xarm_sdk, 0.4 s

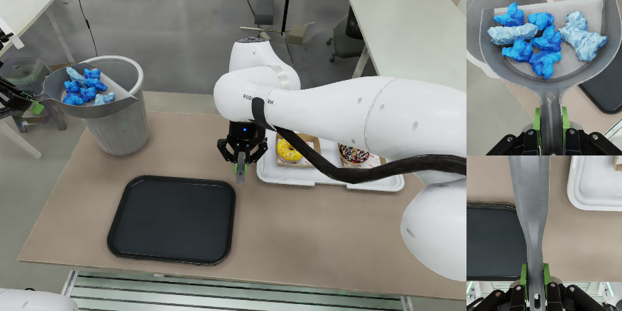R 426 19 138, -30 3 -95, 4 -100 -5, 21. L 410 488 352, 35 -28 -89, -61 -79 1, 27. Camera -65 -3 823, 62 5 -79, 8 -100 0
right.set_servo_cartesian([426.4, 19.0, 138.0, -177.3, 17.2, 3.2])
right.set_gripper_position(203)
left.set_servo_cartesian([409.8, 488.4, 351.9, 179.3, -26.8, -37.5])
left.set_gripper_position(260)

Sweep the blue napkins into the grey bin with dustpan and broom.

right.set_servo_cartesian([478.4, 25.6, 120.9, -178.5, 17.3, 1.0])
right.set_gripper_position(0)
left.set_servo_cartesian([427.7, 549.2, 352.5, 180.2, -23.4, -31.9])
left.set_gripper_position(4)
